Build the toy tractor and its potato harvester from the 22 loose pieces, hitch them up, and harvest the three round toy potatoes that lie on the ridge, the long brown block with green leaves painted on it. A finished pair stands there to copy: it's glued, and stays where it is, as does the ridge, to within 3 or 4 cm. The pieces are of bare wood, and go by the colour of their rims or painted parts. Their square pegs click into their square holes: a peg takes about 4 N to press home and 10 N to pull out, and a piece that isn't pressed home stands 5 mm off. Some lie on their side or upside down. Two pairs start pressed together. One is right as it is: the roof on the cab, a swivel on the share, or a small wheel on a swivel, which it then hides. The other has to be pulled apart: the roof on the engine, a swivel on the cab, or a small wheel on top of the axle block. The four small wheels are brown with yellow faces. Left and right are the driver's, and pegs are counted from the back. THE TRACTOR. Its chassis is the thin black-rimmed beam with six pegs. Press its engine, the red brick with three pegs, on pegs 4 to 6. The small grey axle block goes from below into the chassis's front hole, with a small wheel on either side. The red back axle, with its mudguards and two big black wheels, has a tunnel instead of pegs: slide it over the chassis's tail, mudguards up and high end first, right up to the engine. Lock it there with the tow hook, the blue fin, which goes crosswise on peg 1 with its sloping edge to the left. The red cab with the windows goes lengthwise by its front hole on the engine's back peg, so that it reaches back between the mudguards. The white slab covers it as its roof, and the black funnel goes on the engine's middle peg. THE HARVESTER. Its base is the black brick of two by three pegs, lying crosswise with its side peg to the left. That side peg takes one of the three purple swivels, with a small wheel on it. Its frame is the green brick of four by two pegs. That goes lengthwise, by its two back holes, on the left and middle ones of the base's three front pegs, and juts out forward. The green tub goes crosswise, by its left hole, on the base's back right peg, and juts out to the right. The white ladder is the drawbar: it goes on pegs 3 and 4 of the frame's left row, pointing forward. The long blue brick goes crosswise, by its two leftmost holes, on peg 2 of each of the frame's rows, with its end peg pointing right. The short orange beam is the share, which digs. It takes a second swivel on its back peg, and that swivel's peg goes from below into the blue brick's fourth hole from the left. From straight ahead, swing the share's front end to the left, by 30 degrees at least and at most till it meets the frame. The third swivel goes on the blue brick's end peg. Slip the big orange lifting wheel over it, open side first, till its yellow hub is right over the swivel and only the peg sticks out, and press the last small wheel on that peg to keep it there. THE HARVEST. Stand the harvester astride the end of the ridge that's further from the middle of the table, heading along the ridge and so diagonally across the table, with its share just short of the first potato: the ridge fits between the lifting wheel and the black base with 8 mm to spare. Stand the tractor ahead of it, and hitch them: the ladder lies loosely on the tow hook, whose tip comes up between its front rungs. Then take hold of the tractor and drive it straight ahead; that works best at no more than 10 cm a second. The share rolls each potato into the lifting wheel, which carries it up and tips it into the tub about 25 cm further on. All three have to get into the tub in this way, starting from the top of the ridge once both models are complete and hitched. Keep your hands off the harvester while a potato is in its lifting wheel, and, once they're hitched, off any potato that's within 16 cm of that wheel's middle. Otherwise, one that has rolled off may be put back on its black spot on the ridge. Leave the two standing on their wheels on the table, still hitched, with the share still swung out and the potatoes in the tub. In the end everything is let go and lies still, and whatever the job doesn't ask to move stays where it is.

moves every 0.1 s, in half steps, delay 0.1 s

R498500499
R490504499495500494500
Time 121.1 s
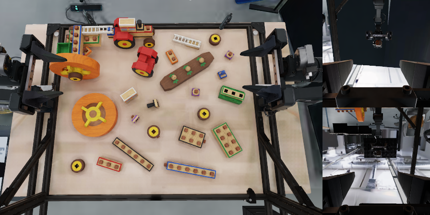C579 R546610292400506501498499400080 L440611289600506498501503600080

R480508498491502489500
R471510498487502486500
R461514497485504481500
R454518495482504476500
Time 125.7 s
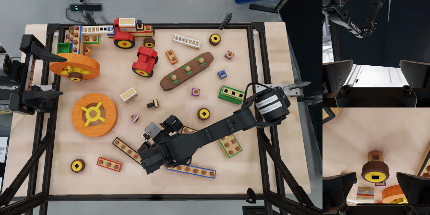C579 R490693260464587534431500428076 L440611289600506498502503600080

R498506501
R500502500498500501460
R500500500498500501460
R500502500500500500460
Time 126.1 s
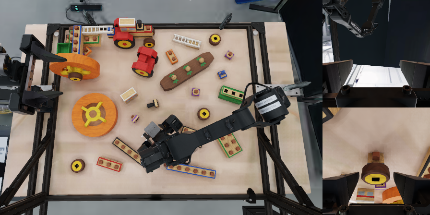C579 R490694261464587534431499428057 L440611289600506498502503600080

R501502498501498498460
R500500500500498500460
R500500500500500500460
hold
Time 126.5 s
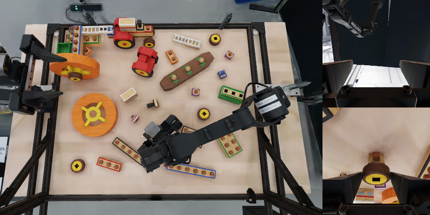C579 R490694261464587534431499427051 L440611289600506498502503600080

hold
hold
hold
R500468500499496502490
R498434501499494504490
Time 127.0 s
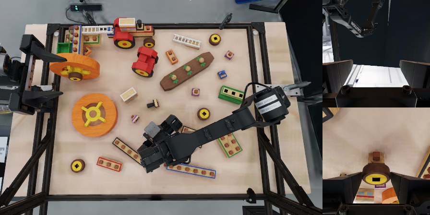C579 R490692261464587533431499427051 L440611289600506498502503600080

R489416501498482514490
R484418504496474520490
R484422506499470525490
R488424507501472525490
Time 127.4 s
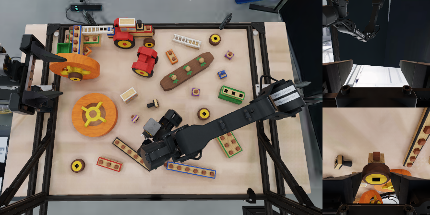C579 R487678261452583526442492419051 L440611289600506498502503600080

R491428508503472526490
R493426508505474526490
R499426512507476527490
R502426513509476528490
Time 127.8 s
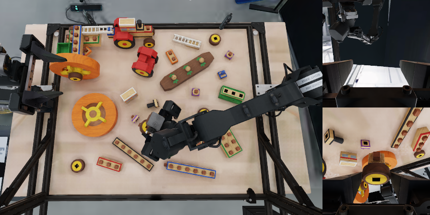C579 R485663263433573517460484410051 L440611289600506498502503600080

R506426514511478528490
R510426515512480529490
R513432514513482527490
R513440514514484525490
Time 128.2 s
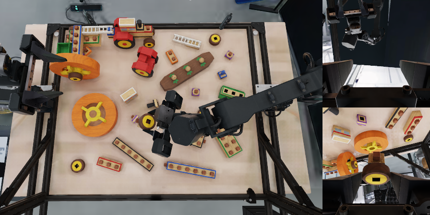C579 R486648265418557510478484404051 L440611289600506498502503600080

R508466507508490515490
R503490503
hold
hold
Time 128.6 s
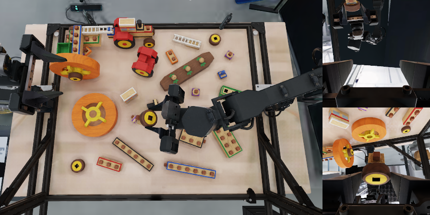C579 R488642267413549507485488402051 L440611289600506498502503600080

hold
L502500499
L509500496500502506500
L521502494499504516500
L529502492500504523500
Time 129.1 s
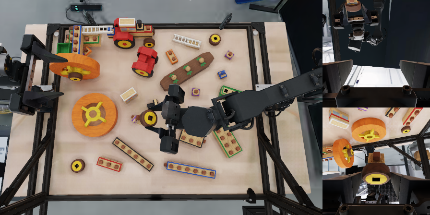C579 R488642267413549507485488402051 L441610288599510497503503600080

L539506487500506527500
L549510483501508534500
L556516479499508537500
L559524476498510541500
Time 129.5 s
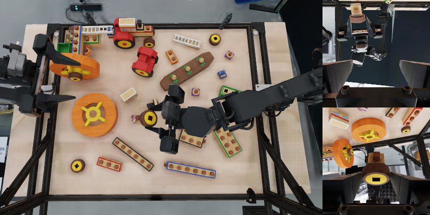C579 R488642267413549507485488402051 L449612285595529493506504600080

L564530475500510544500
L566536474502510544500
L565544471502510544500
L560546472500510544500
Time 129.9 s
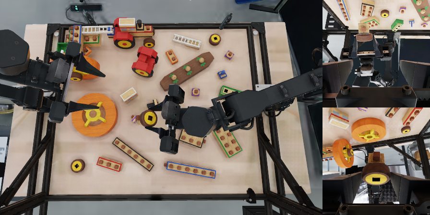C579 R488642267413549507485488402051 L464620279579560486512507599080

L557550471500508544500
L548554470501508540500
L541552473500506535500
L536550477501506532500
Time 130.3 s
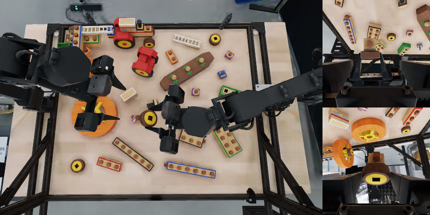C579 R488642267413549507485488402051 L472629274561578483515510598080

L527540481501506525500
L519532487501504519500
L510520493501502511500
L506508495
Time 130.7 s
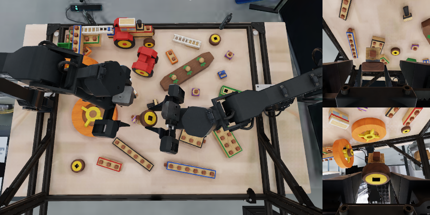C579 R488642267413549507485488402051 L477637271546587481516513598080

hold
hold
hold
hold
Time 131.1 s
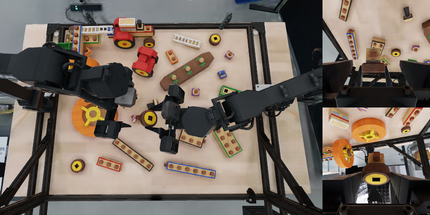C579 R488642267413549507485488402051 L477637271546587481516513598080

L507510496500500500475
L512516493500502500475
L515518492500504500484
L512516493
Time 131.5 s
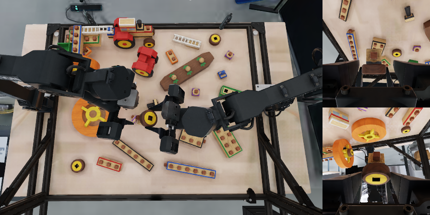C579 R488642267413549507485488402051 L479639270546587481517513598057

L510514495
L508516494
L509516496
L507514498
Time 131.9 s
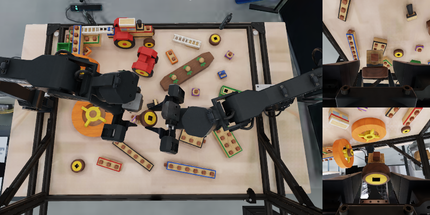C579 R488642267413549507485487402051 L481642269546587480518512598056

L507512498
L507512498
L504510499
L503508497
